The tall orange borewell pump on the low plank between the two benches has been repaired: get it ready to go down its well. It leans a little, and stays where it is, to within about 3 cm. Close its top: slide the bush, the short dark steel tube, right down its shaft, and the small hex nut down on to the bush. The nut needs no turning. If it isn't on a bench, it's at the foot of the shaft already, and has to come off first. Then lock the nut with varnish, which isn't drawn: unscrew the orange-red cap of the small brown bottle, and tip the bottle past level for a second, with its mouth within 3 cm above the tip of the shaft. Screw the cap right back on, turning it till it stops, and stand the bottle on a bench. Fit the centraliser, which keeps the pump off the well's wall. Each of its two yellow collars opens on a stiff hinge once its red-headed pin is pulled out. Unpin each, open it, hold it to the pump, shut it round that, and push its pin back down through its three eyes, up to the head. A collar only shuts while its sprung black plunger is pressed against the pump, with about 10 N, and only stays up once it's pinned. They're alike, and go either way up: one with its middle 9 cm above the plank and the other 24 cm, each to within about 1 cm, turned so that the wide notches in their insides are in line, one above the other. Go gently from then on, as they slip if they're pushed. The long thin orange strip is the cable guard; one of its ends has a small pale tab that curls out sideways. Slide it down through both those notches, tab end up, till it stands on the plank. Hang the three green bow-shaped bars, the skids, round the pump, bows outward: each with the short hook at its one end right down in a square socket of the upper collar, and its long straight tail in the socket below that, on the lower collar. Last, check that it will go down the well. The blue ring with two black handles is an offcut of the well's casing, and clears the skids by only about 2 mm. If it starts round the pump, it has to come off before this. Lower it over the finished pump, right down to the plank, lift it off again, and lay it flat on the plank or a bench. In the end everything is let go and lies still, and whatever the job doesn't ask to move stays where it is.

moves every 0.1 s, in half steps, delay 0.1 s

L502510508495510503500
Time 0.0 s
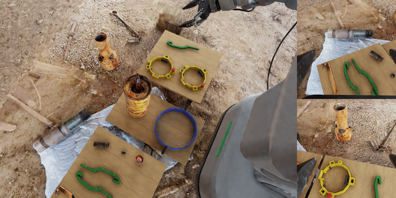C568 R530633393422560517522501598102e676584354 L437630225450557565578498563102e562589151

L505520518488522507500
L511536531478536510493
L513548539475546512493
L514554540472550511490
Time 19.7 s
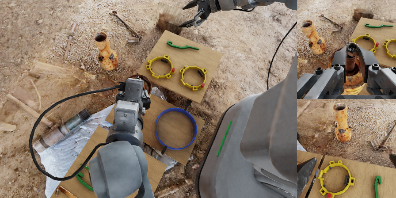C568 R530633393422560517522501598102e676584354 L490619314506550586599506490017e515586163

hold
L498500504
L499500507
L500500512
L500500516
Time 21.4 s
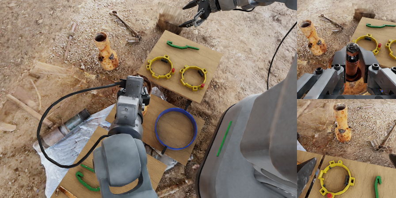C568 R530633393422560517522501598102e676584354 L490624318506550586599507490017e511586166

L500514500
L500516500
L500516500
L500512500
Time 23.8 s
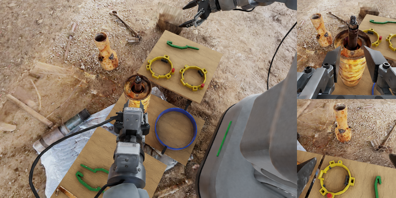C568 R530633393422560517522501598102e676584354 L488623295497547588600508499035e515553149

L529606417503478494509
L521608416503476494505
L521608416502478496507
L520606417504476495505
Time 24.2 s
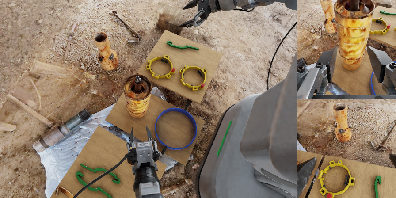C568 R530633393422560517522501598102e676584354 L492642278484544588599506515045e516546148

L517606417504476495507
L517606417502476496505
L514606416503476498508
L514604416505476497506e571580487
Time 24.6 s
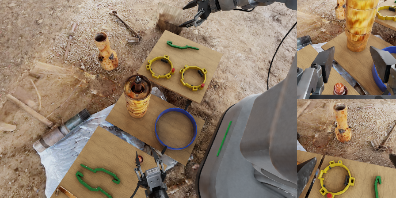C568 R530633393422560517522501598102e676584354 L495662262470541586595504532053e522556146

L512606412505474497508e586582490
L507604411503474498505
L495594443502478499505
L484584477503484501500
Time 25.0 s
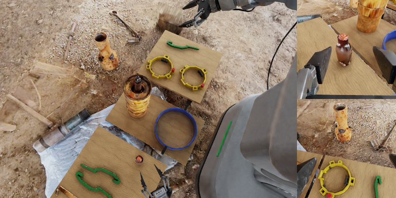C568 R530633393422560517522501598102e676584354 L498683246456539581588500548061e536572146

L478548510503492501500e556562517
L474524519e542540513
L476500514
L488498507
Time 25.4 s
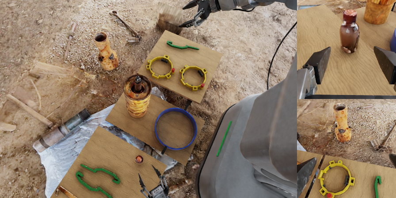C568 R530633393422560517522501598102e676584354 L495692246452539579586500552063e545582148

L496498505
L496496505
L496496505
L496496505
L496496505
L496496505
L496496505
L498496504
L498498504
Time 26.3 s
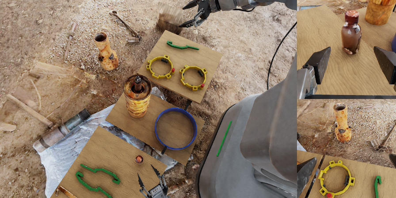C568 R530633393422560517522501598102e676584354 L494692247452539579585500552063e546583149

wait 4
L493504511
L486510524
L478514533
L478518538e524538521
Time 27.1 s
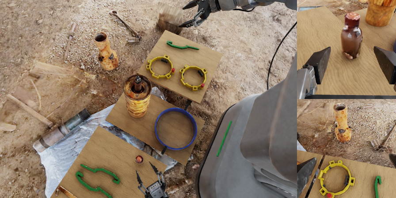C568 R530633393422560517522501598102e676584354 L492693250452538579585500552063e546586150

L481514531e527534519
L481510520
L485508511
L492504509
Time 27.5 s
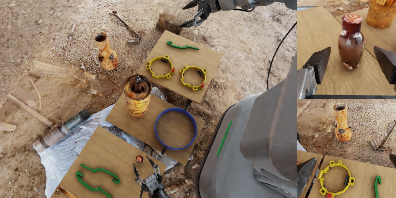C568 R530633393422560517522501598102e676584354 L489696256452538579585500552063e549592153

L498504504500500500482
L500504500500500500482e513506502
L502502499500500500487e513504502
L500502496
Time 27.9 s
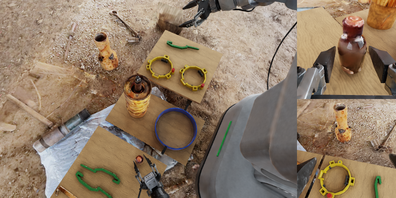C568 R530633393422560517522501598102e676584354 L488696258452538579585500552047e550593154

L502502496
hold
hold
L502502499499500498468
L502502499499500498468
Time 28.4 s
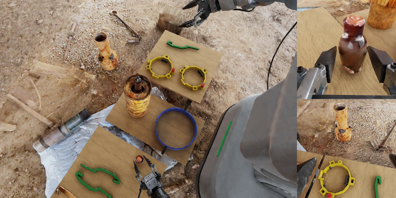C568 R530633393422560517522501598102e676584354 L488697257452538579585500552042e551593154

L500500500500502500477
L502500499500502500477
L499500498500500500477
hold
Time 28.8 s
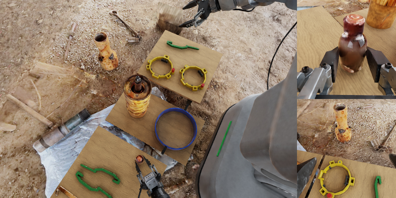C568 R530633393422560517522501598102e675583355 L488697257452538579586499552037e550592154

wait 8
R492508477495488496493 L499474498
R486516455493476492493 L499446498
R476528429489460485484e469424607 L518418527494512501490
R469538405485450481487e442398644 L538406554486522503490e479432464
R469542400486444480480 L562432589481536506490e481464483
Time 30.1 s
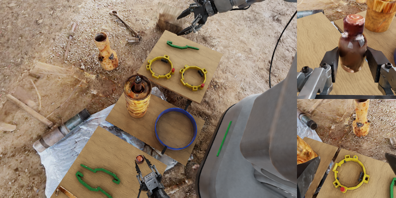C568 R525636380425566495500508600090e670576368 L490687259456543579588503548037e547585149

R471544401484444479486 L578468608474544508490
R471542404485446478479e390522570 L579488614472546507490
R465542398485446478486e383582537 L576490618472546507490
R460536382486446480481e372586529 L572490613476544507490
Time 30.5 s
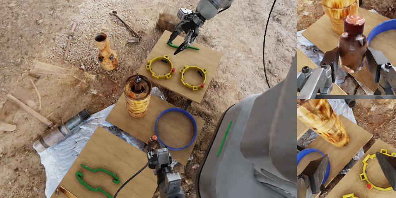C568 R521645359445573461464522591066e651568388 L505684277479559578598514516037e541584150

R459530380490452483487 L568486606478540506490
R475528383497464483485 L543476575487524505490
R491532388505470481491e361432559 L524458551498512501490
R513532382515482482493e362402553 L512476521
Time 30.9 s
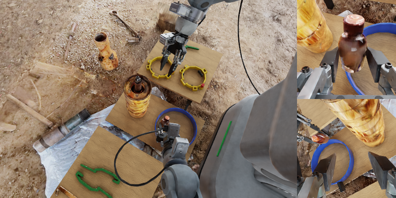C568 R515652334469575442443533575047e625574396 L516681294493570572598518491037e537593158

R526530379525494483500e359396539 L504488511e509508504
R545528380532502487500e362414521 L503498505e513508502
R554522384533504488500e366452498
R544514415523502492500e399484488
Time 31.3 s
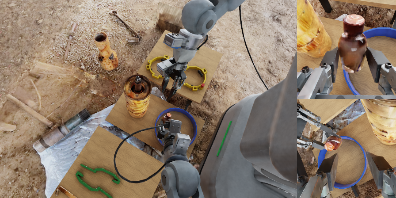C568 R518657312476586455447527580043e600560402 L517679296495569572598518490037e537594158

R532506436515500494500
R512504472508500498500
R505500485
hold
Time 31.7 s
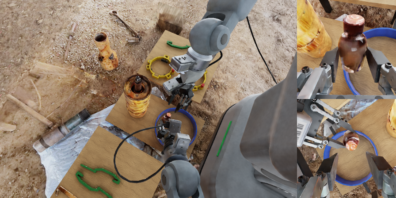C568 R523659301479591463448521583043e587560400 L517679296495569572598518490037e537595158

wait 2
R498512497
R495522491
R491538484497500499500e462498490
R490548483e453496486
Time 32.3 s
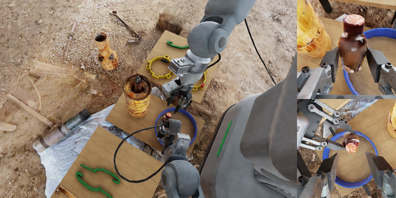C568 R522661300479590463448522582043e585561399 L517679296495569572598518490037e537595158

R492542493
R494532494
R496520493e467482491
R500514496e463470491
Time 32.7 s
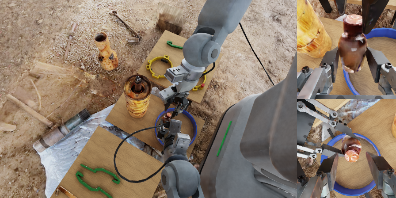C568 R520669297479590462448522582043e578561396 L517679296495569572598518490037e537595158

R498506504501498502460
R500504504500500500460
R501500502500500500470
R500500500500500500479
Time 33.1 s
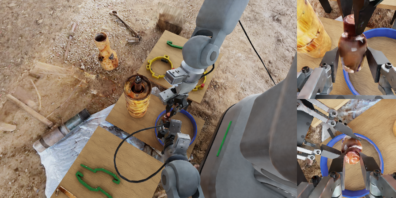C568 R520670297479590462447522582021e574558395 L517679296495569572598518490037e537595158

R500500500500500500479
R500500500500500500479
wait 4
R500500500505482509490
R500498500509462516490
R503498501517434525490e450440485
R501500502520414535490e436424477
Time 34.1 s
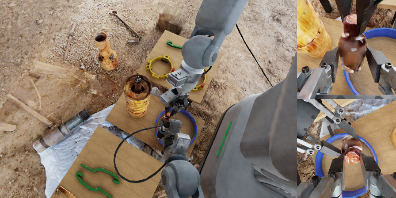C568 R520670297479590462430513570021e571554394 L517679296495570572598518490037e537595158

R502498503522408538490
R503498505524410537490
R503498505524408537490
R502498503524408537490
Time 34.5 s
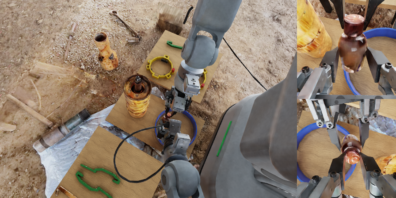C568 R519670297479590462402481509021e558540388 L517679296495569572598518490037e537595158

R503496505524410537490e459448461
R503494505522410538490e469456465
R502496503520416535490
R502496503520422530490
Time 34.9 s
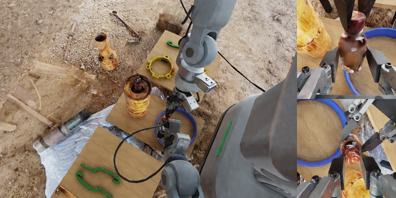C568 R520669297478590462428459444021e549529380 L517679296495570572598518490037e537595158

R502496503516442523490e490484487
R500496504509462516490e509502511
R500498500502484508490
L498502497
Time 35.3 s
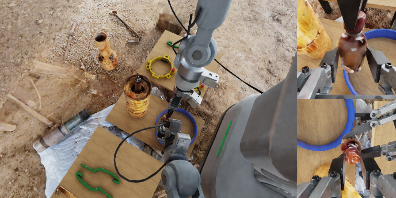C568 R520668298479590463462457418021e546525376 L518679297495569572598518490038e537595158

L498502497
L498502497
L498502497
L498502497
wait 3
R502492503 L496514493
R504484507 L493528488
R503488505 L474500478508504509490
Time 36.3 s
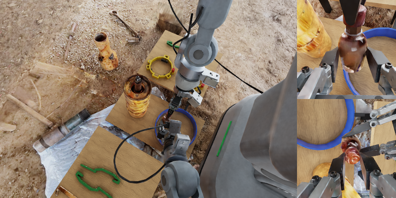C568 R520667298478590463463457418021e547524376 L517680296495569572598518490038e537593158

R503496501e519512521 L458462471514508517490
R504500500e518520524 L445420469517512525490
R503500494 L448390477518514527490
R503500494 L449376483519514529490
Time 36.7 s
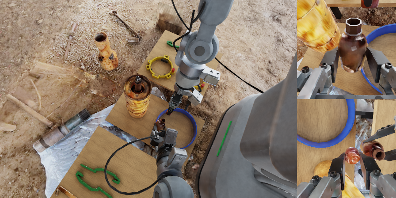C568 R520666299478590463462457418021e550525380 L509671290492561579594531486038e533583152

L450374485520514530490
Re510510513 L448378497521512532490e472412479
Re512512514 L445380508521510536490e477430488
L441386534521504541490
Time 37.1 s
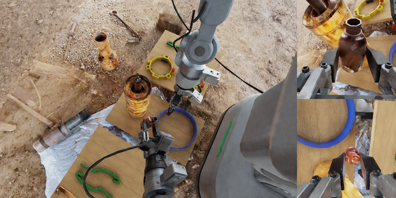C568 R520666299478590463463457418021e550526380 L497645288486547587583554484038e526565147

L439394551523500544490
L441406578524494546490
L438420593525488548490
L443428606527484547490
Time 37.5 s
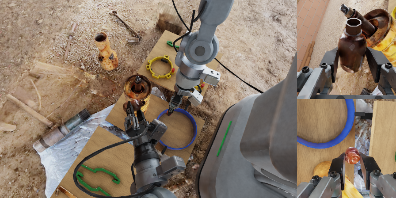C568 R520666299478590463462457418021e551527381 L485626299473526593559580495038e528572149

Re508508509 L441436607524484546490
Re510510510 L461452582511490551490
L478466554498494557490e497560552
L499484526484498557490
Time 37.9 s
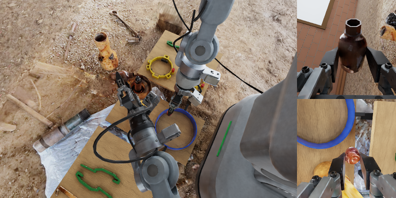C568 R520666299478590463463457418021e552528382 L476615317460503591525597507037e532596162

L508492509479500556490
L514496504477502552490
L514494504478502550490
L512494505486500536490
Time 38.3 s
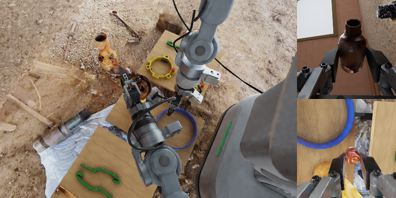C568 R520666299478590463463457418021e552528383 L477614319459501591484598492037e530597164

L509494504491500524490
L506498503495502512490
L501494502
L499496503
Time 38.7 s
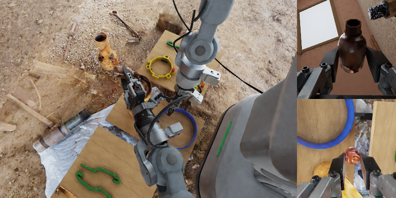C568 R520666299478590463463457418021e552528383 L478613319459501591469594485037e528596163

hold
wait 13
L497500499506500487490
L495500499511500475490
L489502497517498458490
